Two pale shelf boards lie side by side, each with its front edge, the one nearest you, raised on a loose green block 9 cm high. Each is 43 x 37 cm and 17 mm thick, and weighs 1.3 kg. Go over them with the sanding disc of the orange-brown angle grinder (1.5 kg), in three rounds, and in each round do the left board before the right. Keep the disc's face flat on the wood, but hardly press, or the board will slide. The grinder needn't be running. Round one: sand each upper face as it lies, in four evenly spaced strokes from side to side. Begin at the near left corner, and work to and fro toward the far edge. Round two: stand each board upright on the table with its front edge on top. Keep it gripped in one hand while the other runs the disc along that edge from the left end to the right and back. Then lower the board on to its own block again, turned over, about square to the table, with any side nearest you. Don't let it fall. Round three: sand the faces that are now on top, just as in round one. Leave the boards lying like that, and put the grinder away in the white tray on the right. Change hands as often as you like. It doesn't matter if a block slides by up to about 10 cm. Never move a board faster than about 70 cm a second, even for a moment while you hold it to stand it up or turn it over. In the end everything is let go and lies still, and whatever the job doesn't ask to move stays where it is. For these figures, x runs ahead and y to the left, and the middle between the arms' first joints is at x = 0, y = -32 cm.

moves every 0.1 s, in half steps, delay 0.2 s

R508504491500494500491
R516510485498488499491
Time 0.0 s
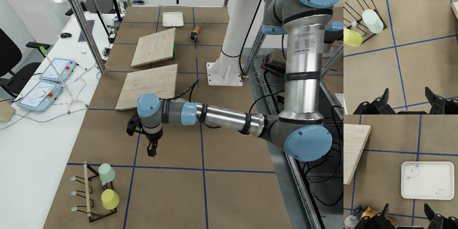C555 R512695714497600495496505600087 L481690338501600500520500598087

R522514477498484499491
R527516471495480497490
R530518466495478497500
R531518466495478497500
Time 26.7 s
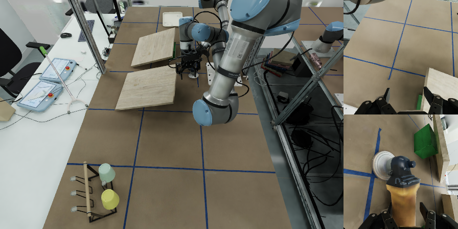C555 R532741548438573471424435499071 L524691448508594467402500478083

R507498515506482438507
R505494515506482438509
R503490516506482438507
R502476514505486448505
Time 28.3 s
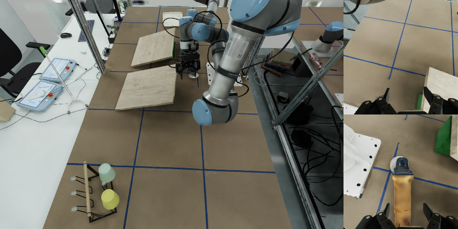C555 R533728555497595470402491482083 L524691449508594467402501479083

R495446506498502488500 L502504527
R495452506499502490500 L501502525
R494452502500504492500 L500504529
R496452499500506494500 L500504534
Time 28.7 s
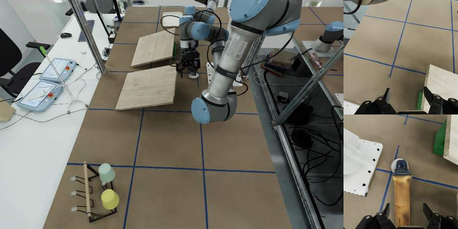C555 R532721556502595470402497483083 L525691453508594467402501479083

R495450497500508494500 L501504539
R494448495501510496500 L502504543
R494448495501510496500 L503504545
R494448495501510496500 L502506548
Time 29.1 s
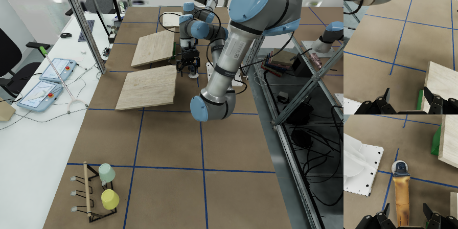C555 R532716556503595471401499485083 L525692456508594467402501479083

R494446495501510496500 L502506548
R494452495501510496500 L502506543
R493452498501512496500 L502506543
R494454500501512498500 L503504545
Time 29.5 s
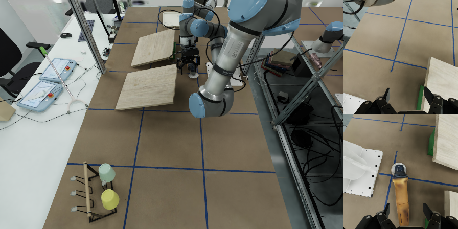C555 R531711555504596471401501489083 L525692462508594467402501479083

R493454504501514498500 L502504548
R493454506501516498500 L502504549
R493454506501516498500 L502506549
R493452506501516498500 L502506549
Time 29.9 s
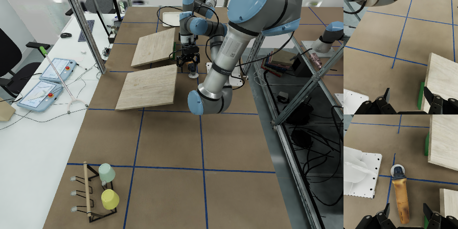C555 R530706555504596472400502495083 L525693467508594467402501479083

R493452506501516498500 L502506549
R493454506502514499500 L502506548
R494460514502514499500 L502506548
R494466523502514499500 L502506549
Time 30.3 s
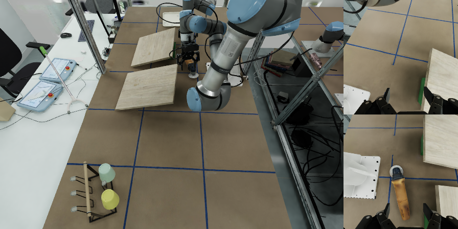C555 R529700556503596472400504502083 L526694473508594467402501479083

R495472531502516499500 L502506549
R494476537501516498500 L503504551
R496478541501516498500 L503504551
R496478543501516498500 L503504551
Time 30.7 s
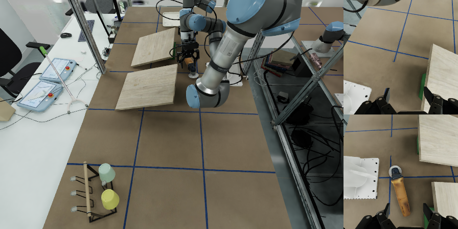C555 R529697559502596473400504508083 L526694479508594467402501478083

R498478542501514498500 L503506551
R498480540501514498500 L502506549
R498482542502514499500 L502506549
R497484545500514500500 L502504549
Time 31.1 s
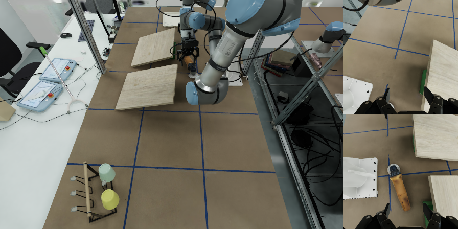C555 R528694564501596473401505514083 L526695485508594467402501478083

R497486547500514500500 L502504549
R497488547500514500500 L502504549
R497488547501512498500 L503506551
R497488547501512498500 L503506551
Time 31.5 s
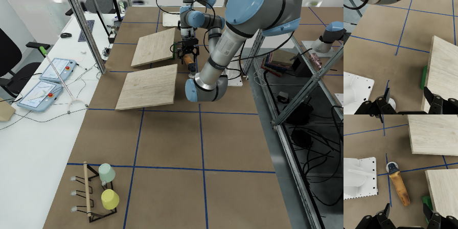C555 R528693569500597474402505520083 L527696490508594467402501478083

R498488549501512498500 L503506551
R497488547501512498500 L502504549
R497490547502512499500 L502504549
R497488547502512499500 L502504549
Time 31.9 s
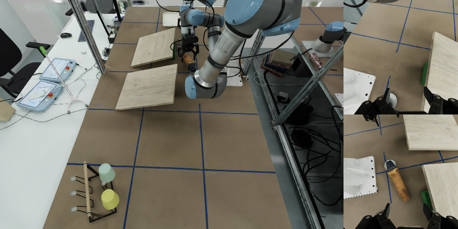C555 R528692575500597475403506525083 L527696496508594467402501478083

R497488547500512500500 L502504549
R497488547500512500500 L502506549
R497488547499512498500 L503506551
R499488546501514498500 L501506552
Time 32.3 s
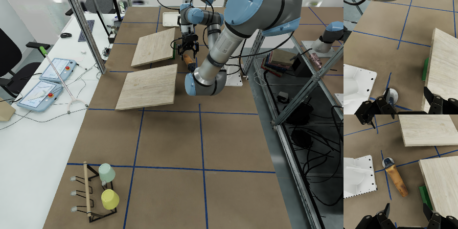C555 R527690581499597475405506530083 L528697503508594467402501478083

R500488548501514498500 L501506552
R499490546501512498500 L502504549
R499490546502512499500 L502504549
R497490547500512500500 L502504549
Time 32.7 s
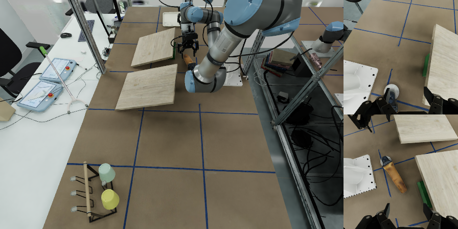C555 R527690586498597476407507535083 L528698508508594467402501478083

R497488547500512500500 L502504549
R497488547500512500500 L503504551
R497488547501512498500 L503504551
R497488547501512498500 L503504551
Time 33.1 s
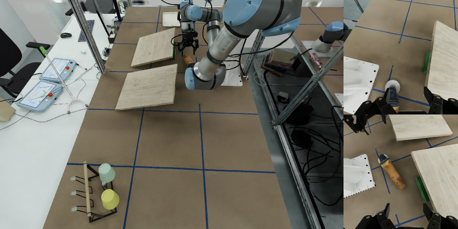C555 R527689592498597477409507540083 L528698513508594467402501478083

R497488547501514498500 L503504551
R499490546501512498500 L502504549
R499490546502512499500 L502504549
R499490546502512499500 L502506549
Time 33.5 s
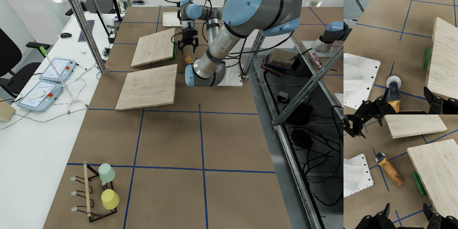C555 R527688597497597478411508545083 L529699519508594467402501478083

R499488546500512500500 L503506551
R499488546500512500500 L503506551
R497488547499514498500 L503504551
R497488547501514498500 L503504551
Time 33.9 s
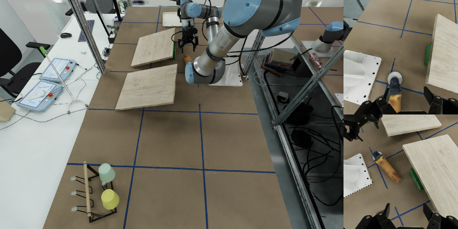C555 R526687603497598478413508549083 L529700525508594467402501478083

R497488547501514498500 L503504551
R499488544501512498500 L502504549
R499490546502512499500 L502504549
R499490546502512499500 L502504549
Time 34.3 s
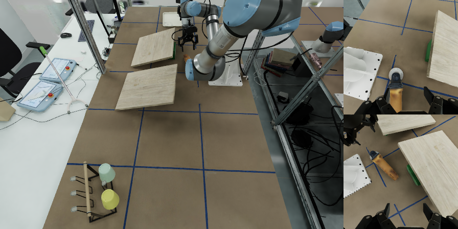C555 R526686609496598479416509554083 L529701531508594467402501478083

R499490546502512499500 L503504551
R499488546500512500500 L503504551
R497488547499512498500 L503506551
R497488547499512498500 L503506551
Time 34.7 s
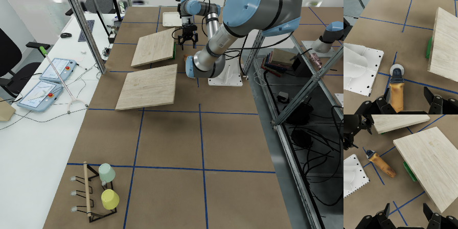C555 R526685614496598480419508559083 L530701537508594466402501478083

R498488549501512498500 L501506552
R499488546502512499500 L502504549
R499490544502512499500 L502508549
R499490540502512499500 L502512548
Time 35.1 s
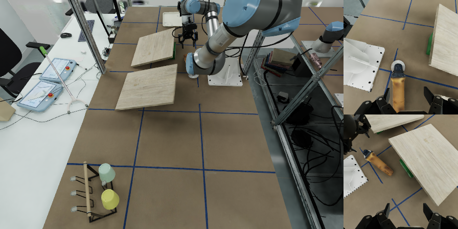C555 R525684620496598481423509563083 L530702542508594466402501478083

R499490538500510500500 L504516547
R499490538500510500500 L504520547
R499490538499510498500 L504520547
R499490538499510498500 L504522547
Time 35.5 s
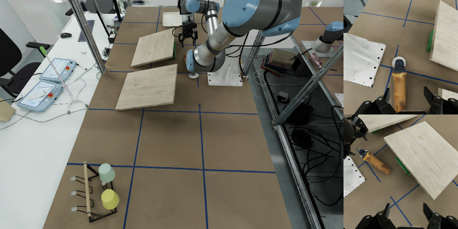C555 R525683625495598482426509566083 L530704548508594466402501478083

R499490538501510498500 L503522545
R500492535502510499500 L502520543
R499492532502508499500 L503526537
R499494525502508499500 L501530531
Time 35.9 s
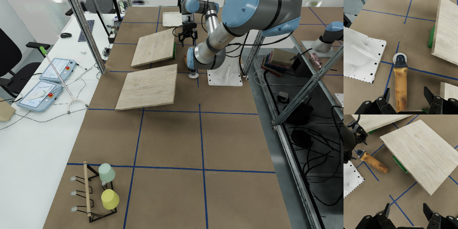C555 R525682629495598482429509569083 L531707553508594466402501478083

R501494523 L501536525
R499494519 L502540522
R499494519500504500500 L502542520
R501494518500504500500 L502544520
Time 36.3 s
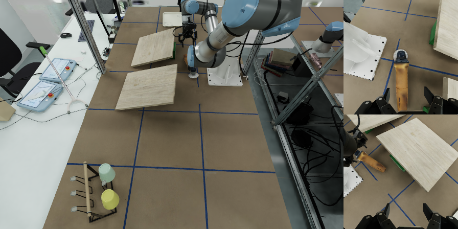C555 R525681633495598483431509572083 L531711556508594466402501478083

R501494518 L502544520
R501494516500504500500 L501540518
R499496511 L502540514
R500496506 L502540508
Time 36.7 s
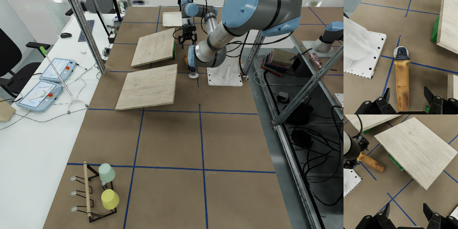C555 R525681635495598483432509573083 L531716558508594466402501478083

R501496502 L501538504
R501498502 L501538502
L501538498
L501536496
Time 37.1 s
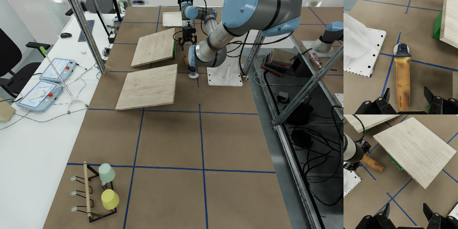C555 R525681636495598483433509573083 L531720560508594467402501479083

L501532496
L501530496
L501526496
L499524496
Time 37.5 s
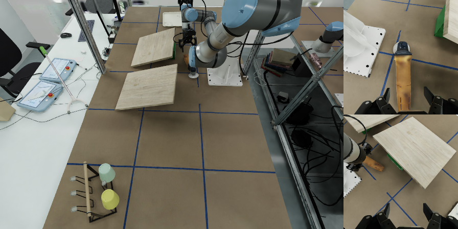C555 R525680636495598483433509574083 L532724560508594467402501479083

L499522496
L499520496
L499520496
L501518496
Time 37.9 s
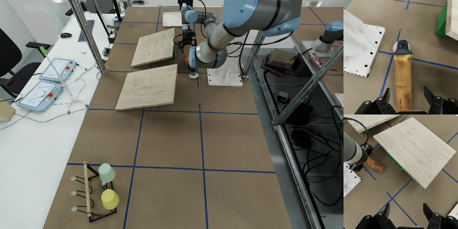C555 R525680636495598483433509573083 L532727559508594467402501479083

L501516496
L501514496
L499514498
L499512498
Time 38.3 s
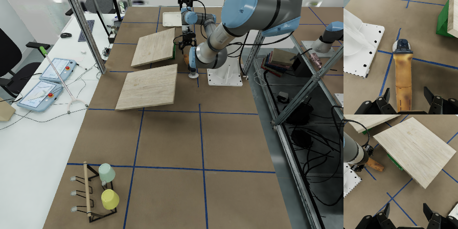C555 R525680636495598483433509573083 L532728559508594467402501479083

L499512498
L499512496
L499510496
L501512496
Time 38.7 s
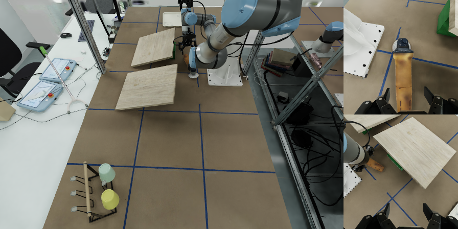C555 R525680636495598483433509573083 L532730559508594467402501479083

L501510496
L501512496
L499512496
L499512498
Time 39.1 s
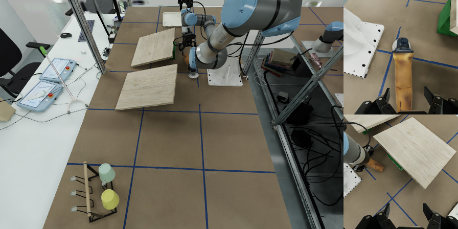C555 R525680636495598483433509573083 L532731559508594467402501479083

L499510498
L499508498
L499504498
L499504498
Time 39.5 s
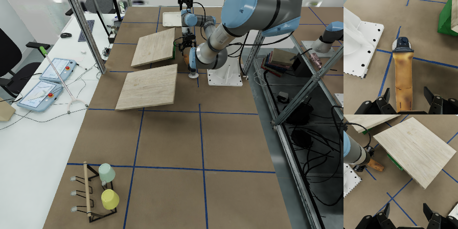C555 R525680636495598483433509573083 L532732559508594467402501479083

hold
hold
hold
hold
hold
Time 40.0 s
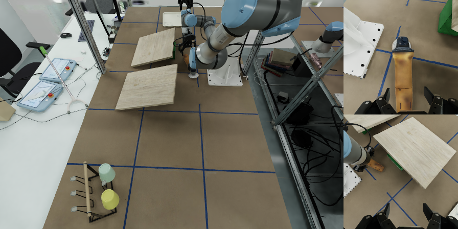C555 R525680636495598483433509573083 L532732559508594467402500478083

hold
L503510495
L504520493
L507532488502502499500
L507534488
L509538487501502498500
L507540488
L507540488
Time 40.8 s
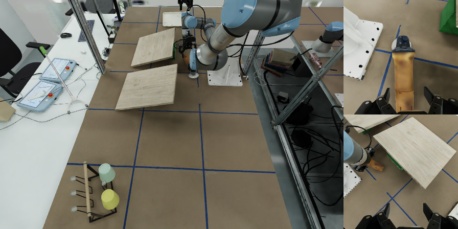C555 R525680636495598483433509573083 L532736557508594467402501479083

L507540488
L505530490
L505528490501500498494
L505526490501500498494
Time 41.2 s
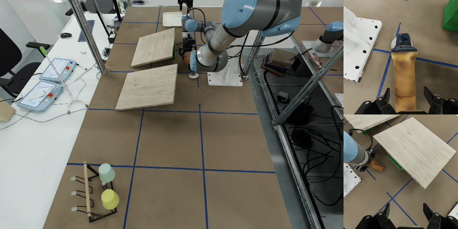C555 R525680636495598483433509573083 L533741556508594467402501479083

L504526493501500498494
L504524493
L504524493
L504522493
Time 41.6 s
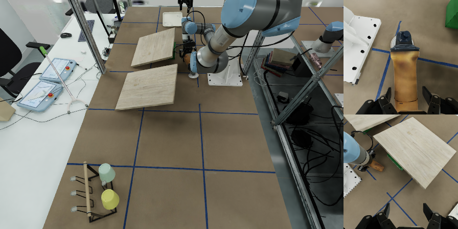C555 R525680636495598483433509573083 L533744554509594467402502479077

L503518495
L503516495500500500493
L503514495500500500493
L503514495500500500493
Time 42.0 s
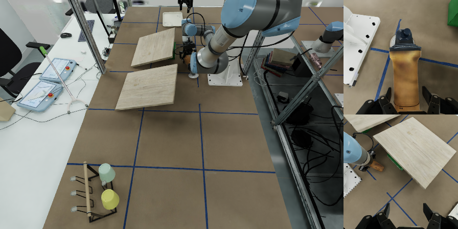C555 R525680636495598483433509573083 L534746554509594468402502479077

L503514495
L501512496
L501512498
L501510498
